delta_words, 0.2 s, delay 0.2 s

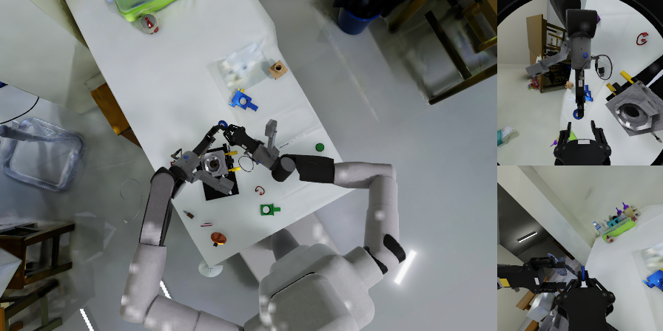R -95 1094 195, -82 -5 57, 40 67 63, 7. L -122 1057 161, 40 67 62, -41 74 -54, 50. Camera 1318, -1 100 5, 100 1 0

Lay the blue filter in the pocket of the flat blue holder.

R left 1 down 2 tipaway 0 close 7 L right 2 down 3 away 5 tipaway 5 cw 8 tipleft 7
